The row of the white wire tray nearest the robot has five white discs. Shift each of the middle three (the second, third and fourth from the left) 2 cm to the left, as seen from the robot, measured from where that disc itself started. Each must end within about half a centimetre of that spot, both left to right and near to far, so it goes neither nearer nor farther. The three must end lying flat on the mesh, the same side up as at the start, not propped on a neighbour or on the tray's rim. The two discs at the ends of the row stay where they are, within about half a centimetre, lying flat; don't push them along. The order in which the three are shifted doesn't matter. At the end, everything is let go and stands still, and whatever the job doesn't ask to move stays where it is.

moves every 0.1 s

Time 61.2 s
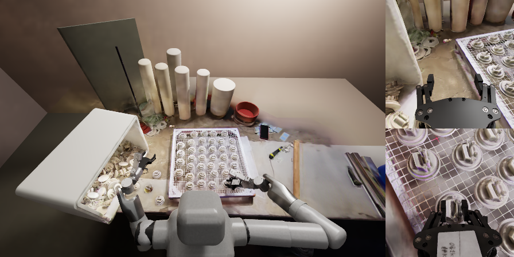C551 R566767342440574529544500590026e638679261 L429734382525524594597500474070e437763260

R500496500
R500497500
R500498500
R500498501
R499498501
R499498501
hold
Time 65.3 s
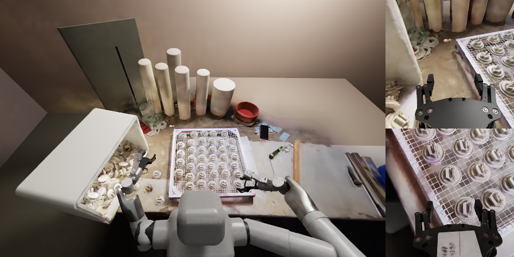C551 R581746333440575530544500590069e627659243 L429734382525524594597500474070e437763260

hold
hold
hold
hold
hold
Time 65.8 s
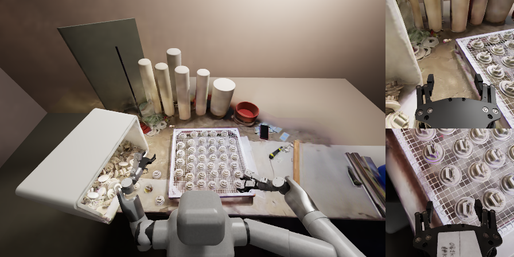C551 R581746332440575530544500590069e627659243 L429734382525524594597500474070e437763260

hold
hold
hold
hold
hold
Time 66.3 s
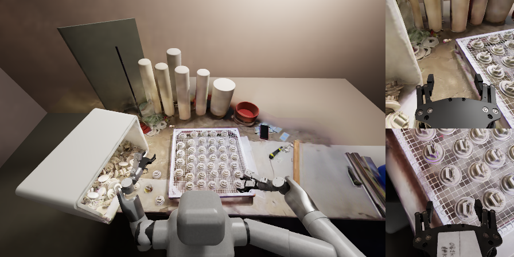C551 R581746332440575530544500590069e627659243 L429734382525524594597500474070e437763260

done
